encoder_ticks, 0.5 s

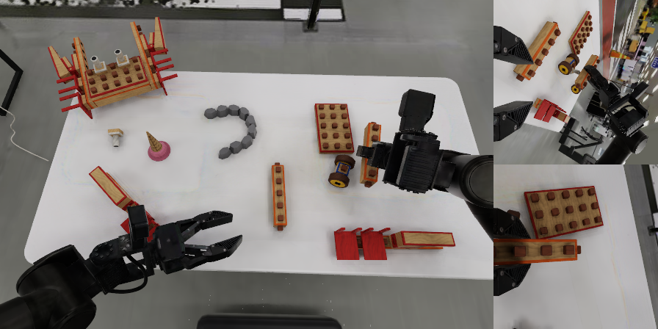R joints -32 -35 33 -97 -103 45 -74, 526 -217 86, 47 -11 -87, -22 -98 0, 31. L joints 152 106 100 -107 64 -24 -27, 325 116 119, 34 -91 -24, -85 -40 34, 51. Camera 213 86 740, 39 1 -92, 2 -100 0
1687,1648,2423,942,872,2556,1203,31,3782,3252,3187,831,2772,1777,1736,51

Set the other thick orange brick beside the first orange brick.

1719,1682,2458,858,873,2547,1146,0,3782,3252,3187,831,2772,1777,1736,51
